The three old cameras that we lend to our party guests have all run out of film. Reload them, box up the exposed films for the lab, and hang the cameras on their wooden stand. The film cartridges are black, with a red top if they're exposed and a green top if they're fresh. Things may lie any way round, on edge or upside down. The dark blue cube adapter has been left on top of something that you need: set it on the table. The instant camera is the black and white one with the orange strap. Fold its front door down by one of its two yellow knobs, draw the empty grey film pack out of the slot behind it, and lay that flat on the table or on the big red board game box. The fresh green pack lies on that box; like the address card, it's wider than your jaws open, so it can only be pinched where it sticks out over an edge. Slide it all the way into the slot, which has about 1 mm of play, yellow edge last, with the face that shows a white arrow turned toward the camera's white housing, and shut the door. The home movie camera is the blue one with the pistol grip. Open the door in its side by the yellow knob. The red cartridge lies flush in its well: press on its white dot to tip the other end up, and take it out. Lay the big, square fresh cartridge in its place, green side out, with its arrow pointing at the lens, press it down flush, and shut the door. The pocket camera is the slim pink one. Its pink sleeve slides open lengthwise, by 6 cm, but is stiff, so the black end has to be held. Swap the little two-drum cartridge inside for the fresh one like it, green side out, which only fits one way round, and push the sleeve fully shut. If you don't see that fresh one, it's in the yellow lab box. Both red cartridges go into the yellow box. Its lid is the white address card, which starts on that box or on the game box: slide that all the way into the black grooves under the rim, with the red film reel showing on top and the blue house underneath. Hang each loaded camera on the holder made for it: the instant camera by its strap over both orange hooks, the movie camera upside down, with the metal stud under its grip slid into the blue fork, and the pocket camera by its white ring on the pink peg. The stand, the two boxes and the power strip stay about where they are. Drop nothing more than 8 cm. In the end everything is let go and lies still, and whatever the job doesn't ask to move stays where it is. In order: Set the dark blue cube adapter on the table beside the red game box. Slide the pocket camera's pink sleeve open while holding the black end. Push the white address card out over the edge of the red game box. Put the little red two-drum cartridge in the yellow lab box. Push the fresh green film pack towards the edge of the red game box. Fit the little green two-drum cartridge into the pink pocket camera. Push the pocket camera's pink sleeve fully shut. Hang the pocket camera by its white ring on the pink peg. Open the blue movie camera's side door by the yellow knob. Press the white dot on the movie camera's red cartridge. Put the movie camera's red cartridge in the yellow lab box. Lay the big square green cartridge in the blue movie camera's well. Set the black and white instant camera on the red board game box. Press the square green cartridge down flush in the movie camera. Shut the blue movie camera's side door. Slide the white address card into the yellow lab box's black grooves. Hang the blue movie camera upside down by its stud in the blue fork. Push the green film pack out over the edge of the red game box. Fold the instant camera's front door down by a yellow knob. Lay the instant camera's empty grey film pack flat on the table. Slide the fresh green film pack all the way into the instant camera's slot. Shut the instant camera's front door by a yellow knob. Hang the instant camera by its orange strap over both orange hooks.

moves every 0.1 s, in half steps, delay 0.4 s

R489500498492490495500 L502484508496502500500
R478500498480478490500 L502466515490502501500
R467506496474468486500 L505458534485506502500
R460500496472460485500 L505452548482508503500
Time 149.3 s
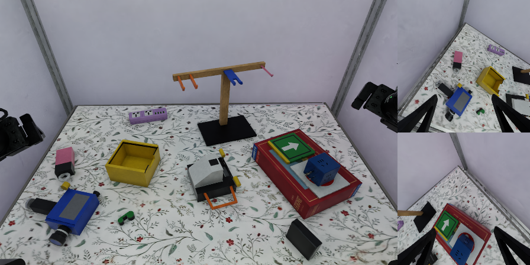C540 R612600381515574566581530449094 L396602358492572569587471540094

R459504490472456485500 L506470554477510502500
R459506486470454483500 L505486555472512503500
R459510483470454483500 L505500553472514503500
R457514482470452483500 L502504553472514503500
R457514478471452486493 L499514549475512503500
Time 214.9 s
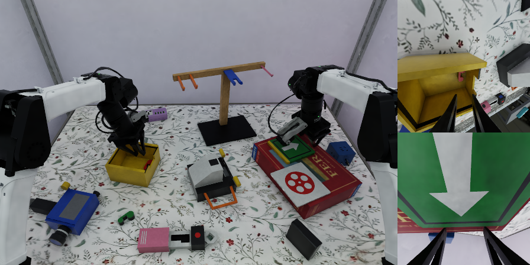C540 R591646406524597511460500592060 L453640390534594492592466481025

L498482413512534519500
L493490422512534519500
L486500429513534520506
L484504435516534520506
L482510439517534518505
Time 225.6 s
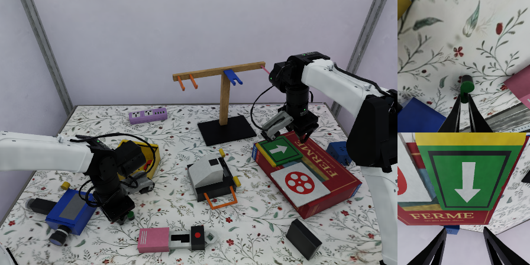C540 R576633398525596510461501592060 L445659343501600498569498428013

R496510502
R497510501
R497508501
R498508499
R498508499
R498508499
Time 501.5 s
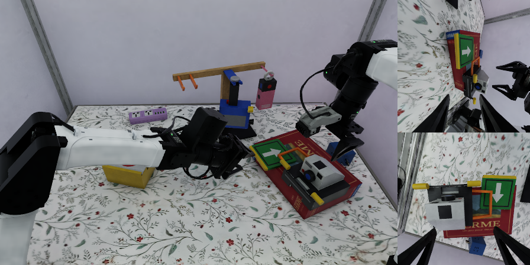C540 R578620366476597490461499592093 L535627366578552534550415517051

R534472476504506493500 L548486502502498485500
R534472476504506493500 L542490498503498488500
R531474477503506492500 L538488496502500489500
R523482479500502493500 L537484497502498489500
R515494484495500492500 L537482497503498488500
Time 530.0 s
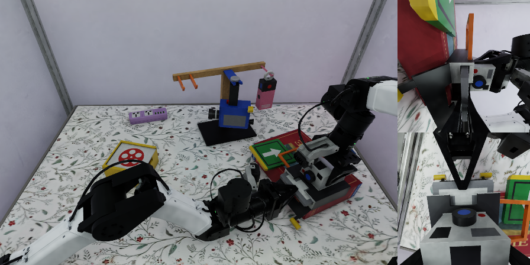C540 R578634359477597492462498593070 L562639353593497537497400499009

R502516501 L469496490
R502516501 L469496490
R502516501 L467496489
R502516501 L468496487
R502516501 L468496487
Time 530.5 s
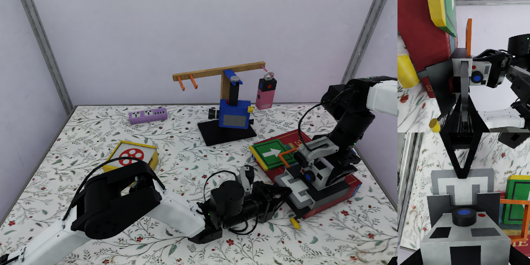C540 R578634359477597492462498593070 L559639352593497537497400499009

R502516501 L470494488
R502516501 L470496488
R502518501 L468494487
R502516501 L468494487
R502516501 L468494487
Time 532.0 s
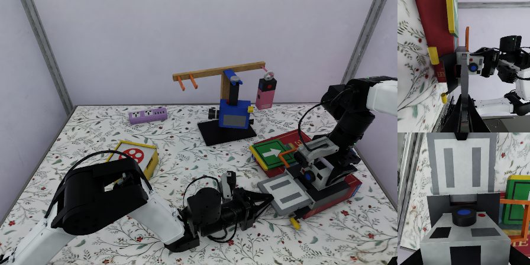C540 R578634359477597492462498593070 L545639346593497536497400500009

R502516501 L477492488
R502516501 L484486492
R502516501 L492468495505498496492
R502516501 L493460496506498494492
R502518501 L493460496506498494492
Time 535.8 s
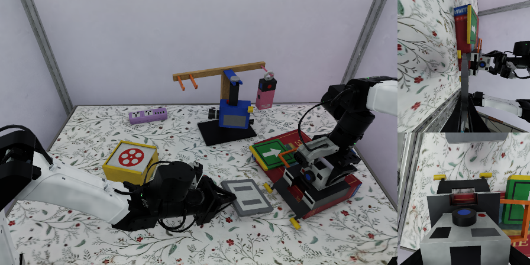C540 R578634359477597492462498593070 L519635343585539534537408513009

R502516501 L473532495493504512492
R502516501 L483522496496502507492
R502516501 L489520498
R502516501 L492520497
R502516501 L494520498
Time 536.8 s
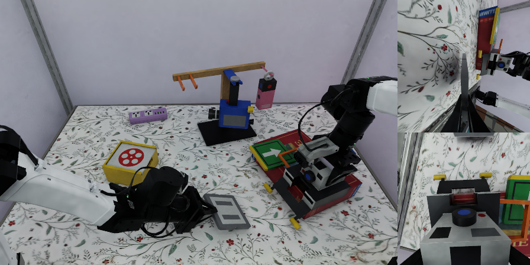C540 R578634359477597492462498593070 L509645340580552530549415518009

R502516501 L497514501
R502516501 L496514500
R502516501 L496514500
R502516501 L496508500
R502516501
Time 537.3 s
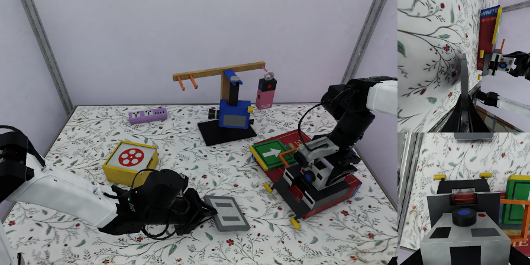C540 R578634359477597492462498593070 L509647340580552530549415518009

R501516503
R501516503
R502516501
R502516501
R502516501
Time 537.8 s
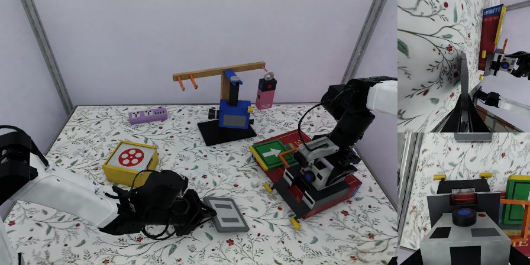C540 R578634359477597492462498593070 L509648340580553529550415518009

R501516503
R502518501 L500502500499500502520
R502516501 L500502500499500502520
R502516501 L500502500499500502518
R502516501
R501516503
R501516503
R502516501 L496510500
R501516503 L491518499499500497500
R501516503 L487528499
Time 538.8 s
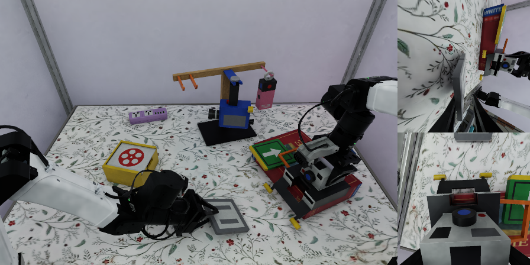C540 R578634359477597492462498593070 L508648340579553529550416518027

R502518501 L483532496
R502516501 L491518499503500495500
R502516501 L497506501505500492500
R502516501 L503500502505502489500
R502516501 L501500503504502490500
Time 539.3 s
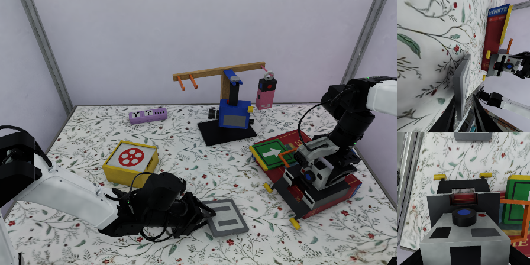C540 R578634359477597492462498593070 L506653340578556528552417520027

R502516501 L501504503504500493500
R501516503 L502504501504500493500
R501516503 L503504499504500493500
R502516501 L503508499504500493500
R502516501 L503502499504500493500
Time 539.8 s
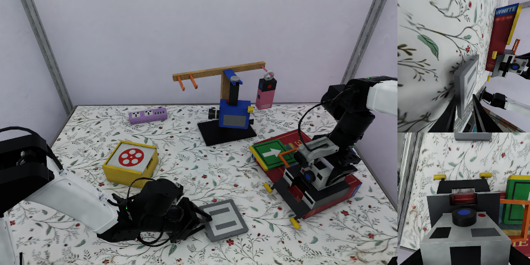C540 R578634359477597492462498593070 L504656340579555528552417520027

R501516503 L504496500504500493500
R501516503 L503494499503500495500
R501516503 L503494499
R502518501 L503494499
R502516501 L503494499
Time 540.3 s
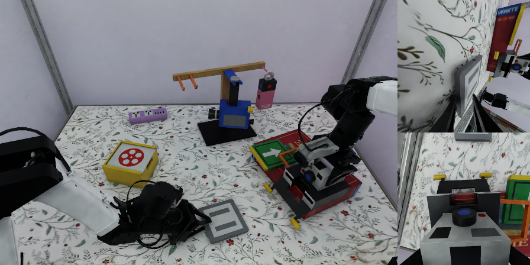C540 R578634359477597492462498593070 L504658340579554528551416519027

R502516501 L503496499
R502516501 L503496499
R502516501
R501516503
R501516503
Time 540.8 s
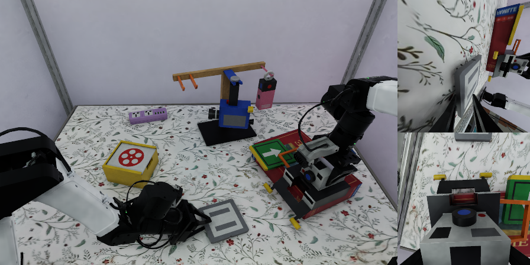C540 R578634359477597492462498593070 L504658340580553528550415519027

R502516501
R502516501
R502516501
R501516503 L488500497
R501516503 L477500492
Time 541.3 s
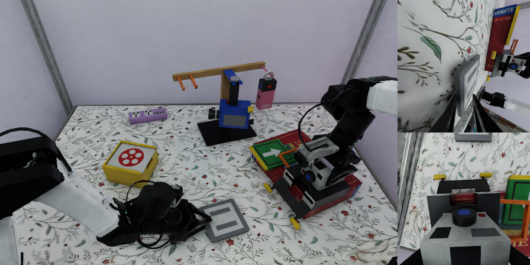C540 R578634359477597492462498593070 L505657340580552529549415518027

R502516501 L469494490
R502516501 L465484487
R502516501 L464478489
R502518501 L468470491
R501516503 L473462495
R501516503 L472460496
R501516503 L474446500498500499500
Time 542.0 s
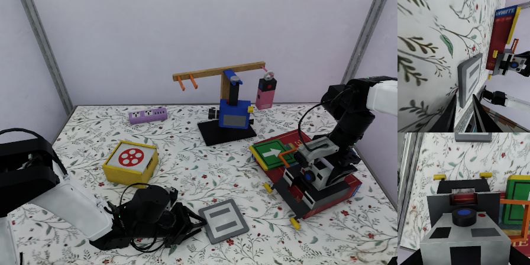C540 R578634359477597492462498593070 L500658338580552529549415518027

R502516501 L475436506498500499500
R502516501 L506432528499500490500
R501516503 L536434549500500486500
R501516503 L560448562500500481500
R501516503 L572452569502502478500
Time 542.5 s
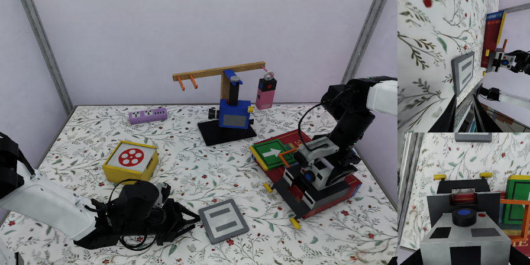C540 R578634359477597492462498593070 L497650337582549530546413517027

R502516501 L563462557501502479500
R502516501 L562460558503502476506
R501516503 L567452566505502470506
R501516503 L565448565505500470500
R501516503 L565454572506500468500
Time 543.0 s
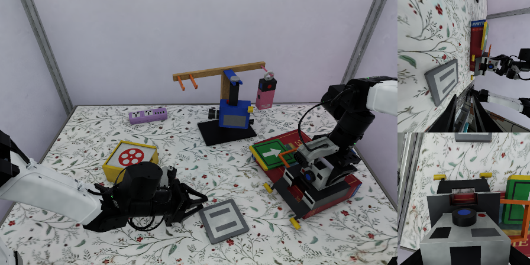C540 R578634359477597492462498593070 L504642347585541531538409516027

R502516501 L564456574509502468500
R501516503 L560458569508502469500
R502516501 L557466574509502468500
R501516503 L557470574509502468500
R501516503 L553468569510504469500
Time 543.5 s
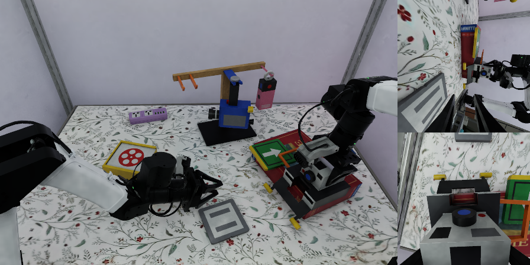C540 R578634359477597492462498593070 L515640358590530532527405513033

R502516501 L551478573512504470500
R502516501 L548480570512504470500
R501516503 L540474556510504473500
R501516503 L538478548508504477500
R502516501 L535476539506504480500
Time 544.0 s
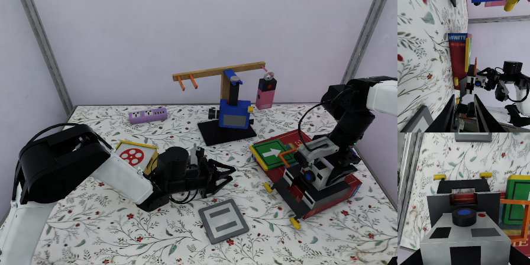C540 R578634359477597492462498593070 L524642370593517533515402508033

R501516503 L537472538508504479500
R501516503 L533482533505502484500
R501516503 L526488526502502489500
R502516501 L524488522501500491500
R501516503 L522484518500500493500
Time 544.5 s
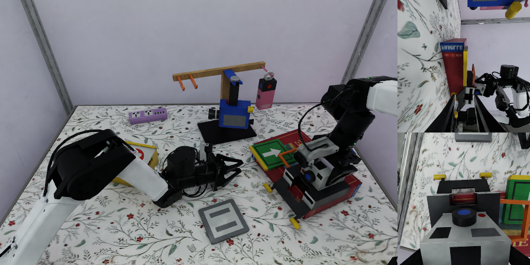C540 R578634359477597492462498593070 L531644379594505532504400503033

R502516501 L521486516500500493500
R501516503 L519490515
R501516503 L520496513
R501516503 L520498513
R502516501 L517494511
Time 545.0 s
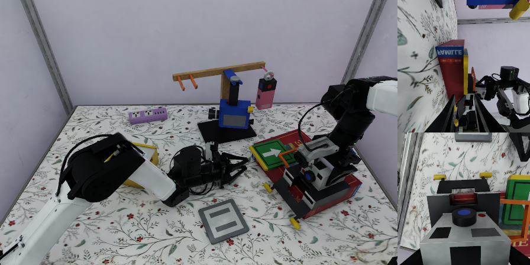C540 R578634359477597492462498593070 L536645382595501532501400500033

R501516503 L514488509
R501516503 L510484506
R502516501 L510482506
R501516503 L508486505
R501516503 L505494503
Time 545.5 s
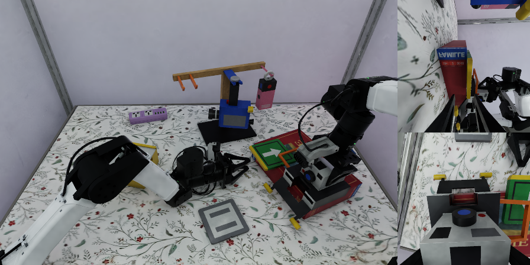C540 R578634359477597492462498593070 L537647383595500532500400500033

R502516501 L502504501
R502516501 L500508500
R501516503 L500506500
R501516503 L500504500
R501516503
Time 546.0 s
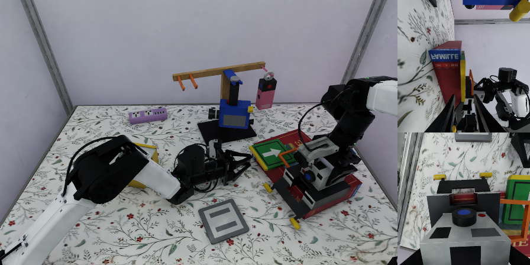C540 R578634359477597492462498593070 L538644384595497532497400500033

R502516501
R502516501
R501516503
R501516503 L505500503
R501516503 L508500505
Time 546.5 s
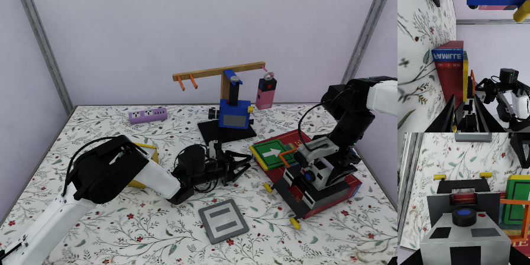C540 R578634359477597492462498593070 L538645384595499532498400501033

R501516503 L515500507501502498500
R502516501 L516502508
R502516501 L516502508
R501516503 L516504505
R501516503 L511502502
R501516503 L507502500
R502516501 L504504498
R502516501 L502504497
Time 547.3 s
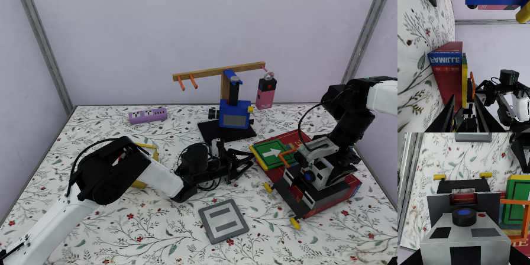C540 R578634359477597492462498593070 L541645386595497532497400500033

R501516503 L502502497
R501516503 L503500495
R501516503 L502500497
R501516503
R501516503
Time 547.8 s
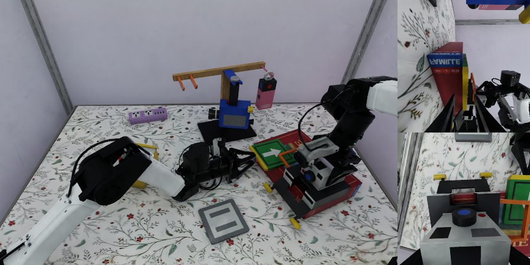C540 R578634359477597492462498593070 L542645387595498532498400501033

R502516501
R501516503
R501516503
R501516503
R501516503 L507498500
R501516503 L515498502
R501516503 L518498505500502500500
R501516503 L518500505
R501516503 L512506503
R502516501 L511506505
R501516503 L512506503
R501516503 L512504503
R501516503 L506504502
R501516503 L502504501
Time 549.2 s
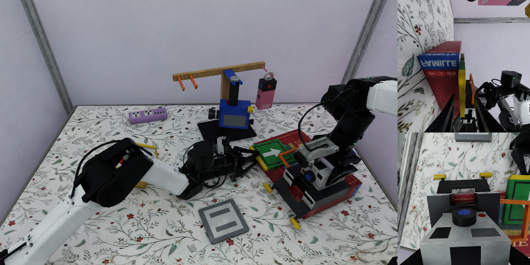C540 R578634359477597492462498593070 L545644388595497531497400500033

R501516503 L499504502
R501516503 L499504502
R501516503 L499504502
R501516503
R501516503
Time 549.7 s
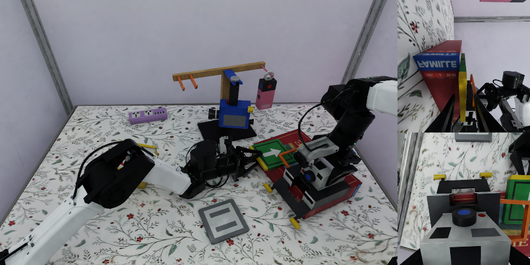C540 R578634359477597492462498593070 L547644388595498531497400501033

R501516503
R502516501
R502516501
R501516503
R501516503
R501516503
R501516503
R501516503 L500498500
R501516503 L500498500500500500466
R501516503 L500498500500500500466
R501516503 L500498500500500500481
R501516503 L500498500500500500492
R501516503 L500498500500500500492
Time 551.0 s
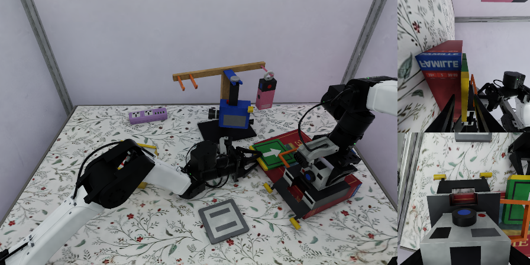C540 R578634359477597492462498593070 L547645388595498531498400501018

R501516503 L500498500500500500492
R501516503
R501516503
R502516501
R501516503
R501516503
R501516503
R501516503
R501516503
R501516503
R502516501
R501516503
R501516503
R501516503
R501516503 L492494497
R501516503 L484488495
R501516503 L470488491
R501516503 L455486485
R501516503 L443486485
R501516503 L441486481
R501516503 L436486485
R501516503 L433484490
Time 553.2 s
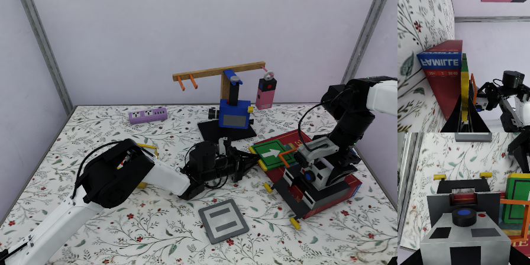C540 R578634359477597492462498593070 L546645387595498531498400501009

R501516503 L428484490
R501516503 L428484490
R501516503 L431478475500496500492
R501516503 L438472460498494503492
R502516501 L447464442498492506492
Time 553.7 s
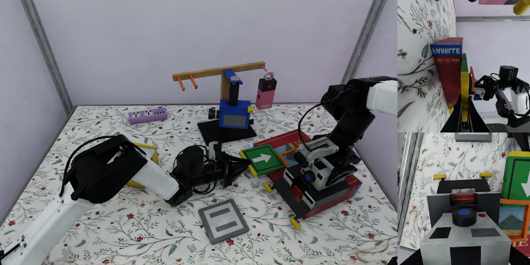C540 R578634359477597492462498593070 L537644381595499530499400501009

R501516503 L456458432497488508492
R501516503 L475442427501488506492
R501516503 L491426421504488505492
R501516503 L504424427506490506492
R501516503 L510436433504490509492
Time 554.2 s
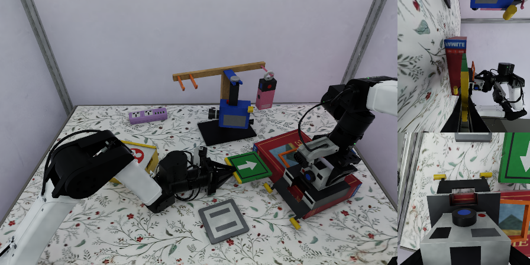C540 R578634359477597492462498593070 L525646374595506532504400506009

R501516503 L515450439502490515492
R501516503 L518464438500490519492
R501516503 L520472439499490521492
R501516503 L520470446500492519492
R501516503 L513468468501490513492
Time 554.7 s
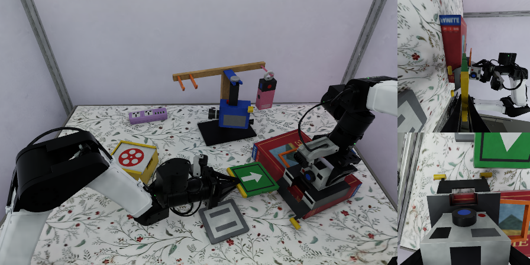C540 R578634359477597492462498593070 L527636356593514533511401509009

R502516501 L518458483503490507492
R501516503 L519452493503490502492
R501516503 L522448495504492498492
R501516503 L524448499503494495492
R501516503 L525452506504494493492
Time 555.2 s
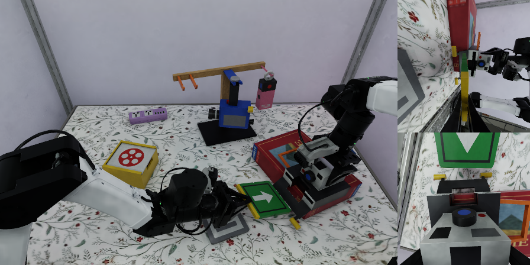C540 R578634359477597492462498593070 L531638343590528532526404512009

R501516503 L522454514504494490492
R501516503 L518460513504494490492
R501516503 L518472513504494490492
R501516503 L518480513504496493492
R501516503 L522484514504496493492
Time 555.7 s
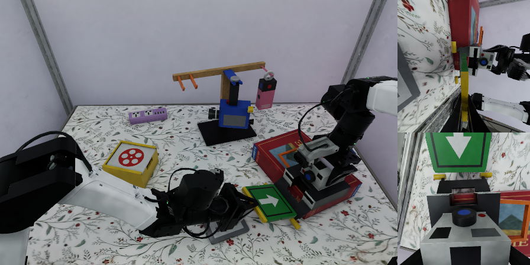C540 R578634359477597492462498593070 L535636341589533533530406513009

R501516503 L520488513503496495492
R501516503 L514490511503496495492
R502516501 L509490508503496495492
R501516503 L508488510503496495492
R501516503 L509486508503496495492
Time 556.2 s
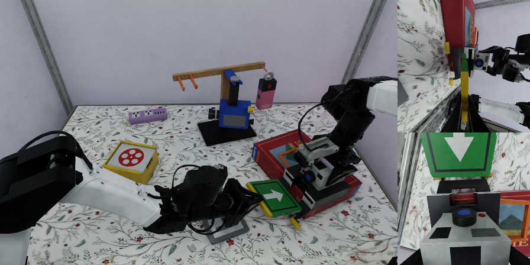C540 R578634359477597492462498593070 L537634342589531534528405513009

R501516503 L509486508503496495492
R501516503 L507488507503498495492
R501516503 L504490505
R501516503 L502492504
R501516503 L501492503
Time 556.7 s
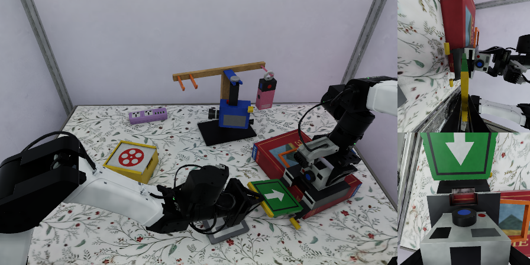C540 R578634359477597492462498593070 L538634343589531535528405513009

R501516503 L502490501
R501516503 L502490501
R501516503 L501494503
R501516503 L499496502
R501516503
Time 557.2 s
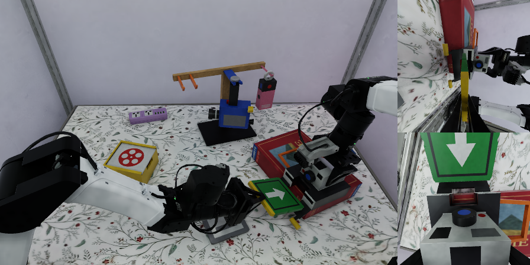C540 R578634359477597492462498593070 L539634343588530535528405513009

R501516503
R501516503
R501516503
R501516503 L502502501
R501516503 L505502503
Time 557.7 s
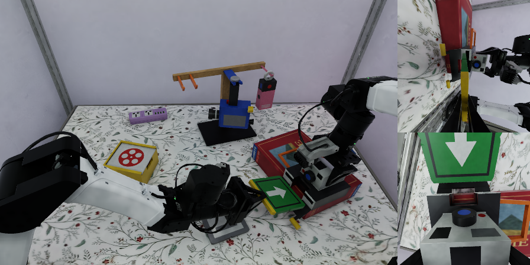C540 R578634359477597492462498593070 L539633343589529536526404512009

R501516503 L507504504
R501516503 L511504505
R501516503 L511506505
R501516503 L511506505
R501516503 L510506506
R502516501 L510508506500500504492
R501516503 L508508503
R501516503 L504510500
R501516503 L500514500498500506492
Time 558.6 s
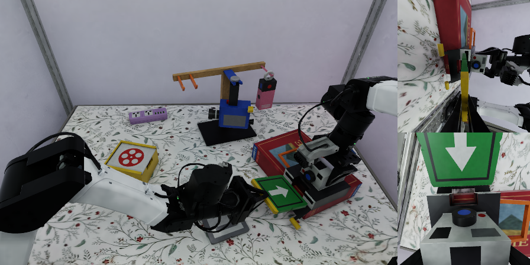C540 R578634359477597492462498593070 L541633344589528536525404512009

R501516503 L499516502498500506492
R501516503 L498516503499500509492
R501516503 L497514501498500506492
R501516503 L498510499
R501516503 L498506499
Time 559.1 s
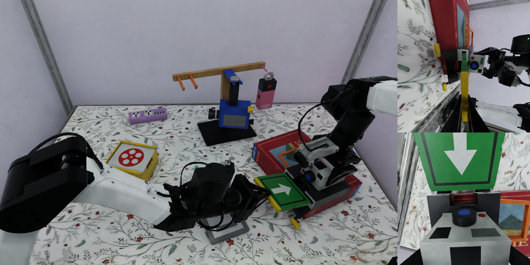C540 R578634359477597492462498593070 L542632344589527536524404511009

R501516503 L500504500
R501516503
R501516503
R501516503
R501516503
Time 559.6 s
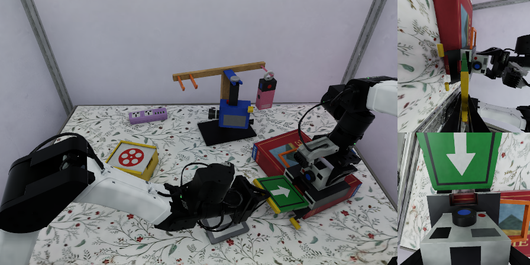C540 R578634359477597492462498593070 L542633344589529535527404512009

R501516503
R501516503 L502498501
R501516503 L503498502
R501516503 L507498504
R501516503 L508498505
R501516503 L507498504
R501516503
R501516503
R501516503
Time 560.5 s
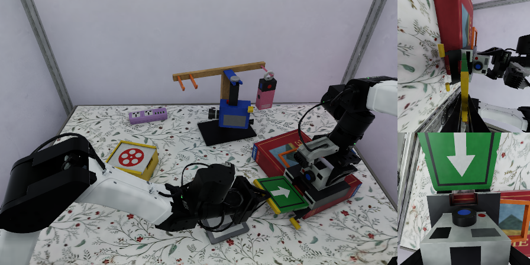C540 R578634359477597492462498593070 L542634344589530535527405512009

R501516503
R501516503
R501516503
R501516503
R501516503
R501516503
R501516503
R501516503
R501516503
R501516503 L501498503
R501516503 L501496503
R501516503 L502494504
R501516503 L504492505
R501516503 L504492505
R501516503 L504492505
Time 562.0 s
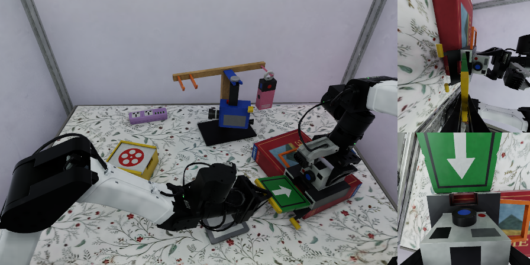C540 R578634359477597492462498593070 L543634345589530535527404512009

R501516503 L502494504
R501516503 L501496506
R501516503 L501494506
R501516503 L501492506
R501516503 L502494504
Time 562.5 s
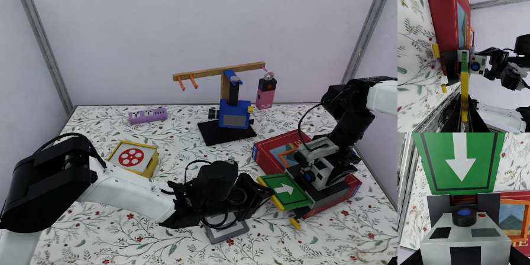C540 R578634359477597492462498593070 L544632345589529536527404512009

R501516503 L501494503
R501516503 L501494503
R501516503 L501494503
R501516503 L501494503
R501516503 L501494503
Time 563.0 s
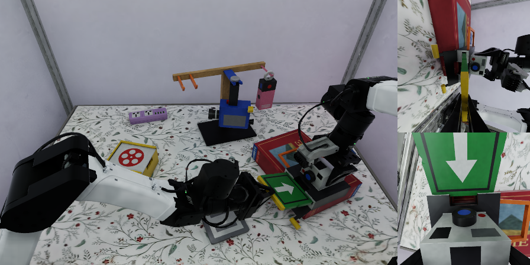C540 R578634359477597492462498593070 L545632345588530536528405512009

R501516503 L501494503
R501516503 L501494503
R501516503 L501494503
R501516503 L501494503
R501516503 L502494501
R501516503 L502496501
R501516503 L500496500
R501516503 L502498501504500493492
R501516503 L502502501505500489492
R501516503 L502506501507500485492
R501516503 L500508500506500483492
R501516503 L498508499507500481492
R501516503 L500510500508498479492
R501516503 L502512501508498479492
R499516502 L502512501508498479492
